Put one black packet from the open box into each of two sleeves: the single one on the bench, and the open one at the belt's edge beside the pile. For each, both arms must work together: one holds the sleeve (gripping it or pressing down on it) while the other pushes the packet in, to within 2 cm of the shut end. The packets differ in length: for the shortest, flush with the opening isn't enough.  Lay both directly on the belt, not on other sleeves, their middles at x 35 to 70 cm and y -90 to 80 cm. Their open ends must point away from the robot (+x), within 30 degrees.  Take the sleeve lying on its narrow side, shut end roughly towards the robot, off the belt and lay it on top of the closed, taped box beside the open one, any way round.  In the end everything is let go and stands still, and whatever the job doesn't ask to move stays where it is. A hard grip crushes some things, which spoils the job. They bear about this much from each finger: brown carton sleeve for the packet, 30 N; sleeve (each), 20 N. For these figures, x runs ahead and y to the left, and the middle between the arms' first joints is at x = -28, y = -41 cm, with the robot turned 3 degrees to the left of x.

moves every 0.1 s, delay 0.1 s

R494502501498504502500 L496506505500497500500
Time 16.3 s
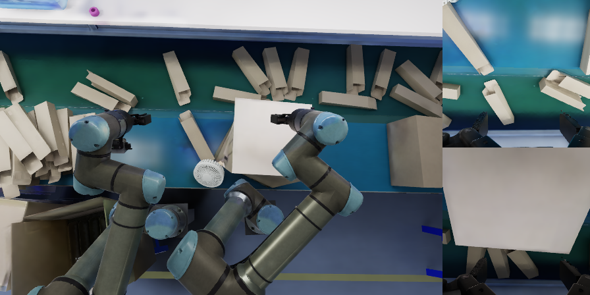C575 R568699331497589546400498496087 L431696328497587549400498498088

R488503502497508504500 L491511509499495500500
R475507505494516509500 L481523519499489500500
R467509506492521512500 L475530525498486501500
R457512508488528515500 L468541532498481501500
R453512509487530516500 L465544535497480501500
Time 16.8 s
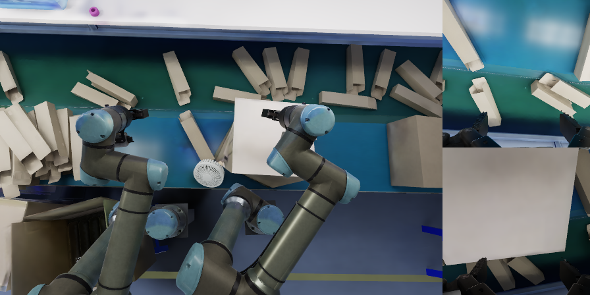C575 R557702332495592538404485523087 L422706337489588546402497482088

R450513509486532517500 L463547538498478501500
R450513509487532517500 L463547538497478501500
R450513509487532517500 L463547538498478501500
R450514509487532517500 L462547537497478501500
R450514509487532517500 L463546538498478501500
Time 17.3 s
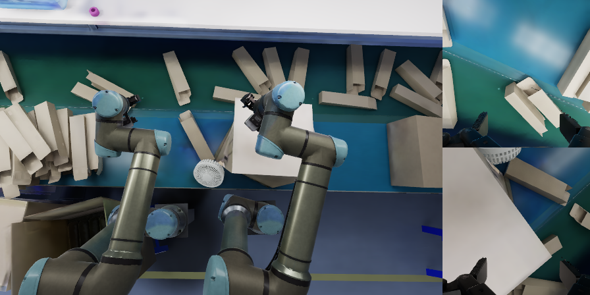C575 R534709336484596522434473571087 L405728354473589536414494449088

R450513509487532517500 L463546538498478501500
R449513509487532517500 L463546538498478501500
R449512510487531517500 L463545538498478501500
R449513510487532517500 L463546539498479500500
R450513510487532518500 L464546540498479500500
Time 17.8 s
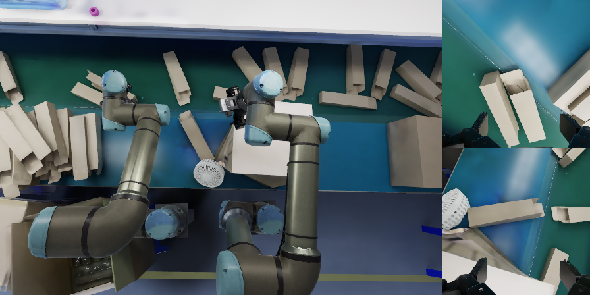C575 R511714340468594514485480597087 L388749371462590521437491423088

R454513508488529516500 L469543545498483501500
R459511508489525514500 L474540550498487501500
R469509506492519510500 L481536556499494500500
R475507505494515508500 L484534559500497500500
R484505503496510505500 L486535548
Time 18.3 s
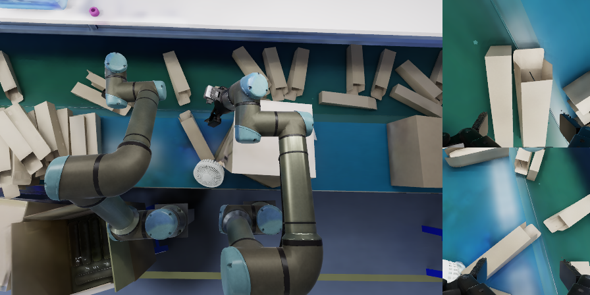C575 R494719343454588515525497597087 L377767394458590512451489413088

R489503502497506504500 L484538534
R496501501499503502500 L485533516
R498501500 L487528509
L491518503
L494513502
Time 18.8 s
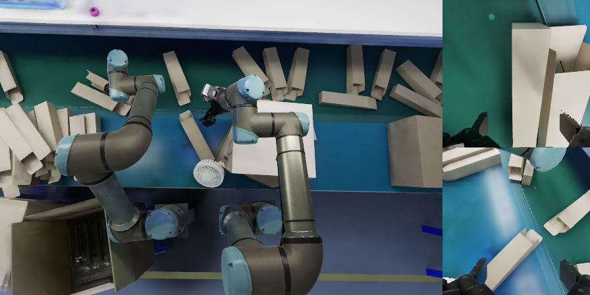C575 R491720344452587515531500595087 L371781403458590512451489413088

L497505501
L499502501
hold
hold
hold
L497503499500500500467
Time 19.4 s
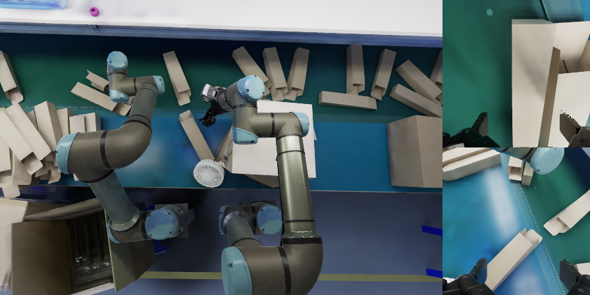C575 R491720344452587516531500595087 L370782404458590512451489413088

L494505498500499500467
L492507498500499500468
L493509498499499500482
L494509500
L494509501
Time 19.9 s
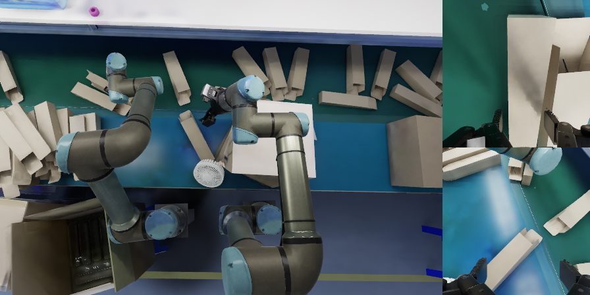C575 R491720344452587516531500595087 L368785403458590511452488413055

L494509501
L495509501
L495510501
L495510502
L495510502
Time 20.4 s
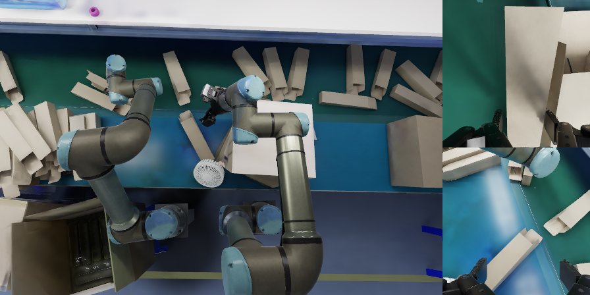C575 R491720344452587516531500595087 L365789403458590511452488413055

L495509502
L496508501
L496506501
L498504501
L498503501
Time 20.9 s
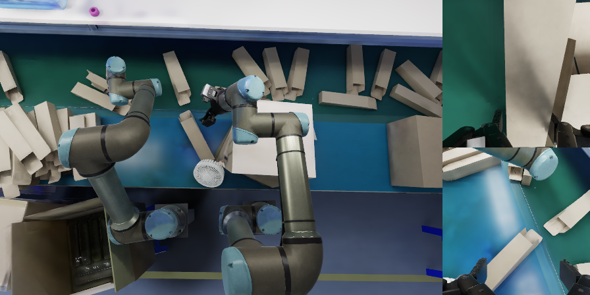C575 R491720344452587516531500595087 L364793404458590511452488413055

L499501500501500500489
L499500500501500500489
L500500499500500500490
hold
hold
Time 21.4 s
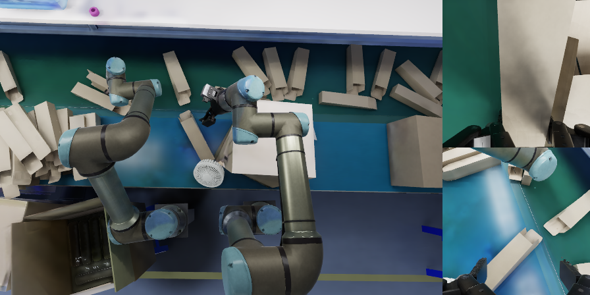C575 R491720344452587516531500595087 L364793404458590511452488413045

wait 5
L500496501
L501492501
L502480503
L503471505
L498455500
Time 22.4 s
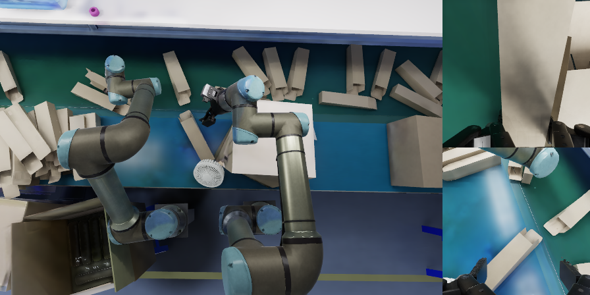C575 R491720344452587516531500595087 L364787405458590511452488413045

L492447493
L482445479
L476451470
L477464470
L482473477
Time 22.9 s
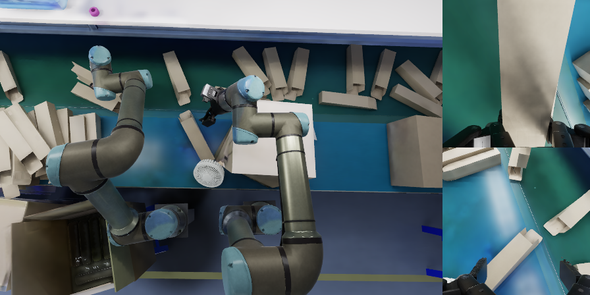C575 R491720344452587516531500595087 L357765396458590511452489413045

L491487489
L496495495
hold
hold
L498496494500501499500
L495491488500502499500
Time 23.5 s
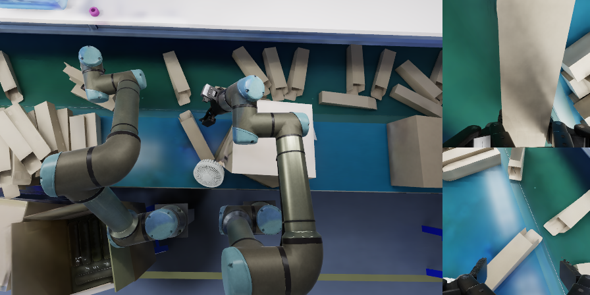C575 R491720344452587516531500595087 L355761393458590511452489413045

L488480475500503500500
L483473468500504500500
L475466455500505500500
L471465448500506500500
L466468442500506500500
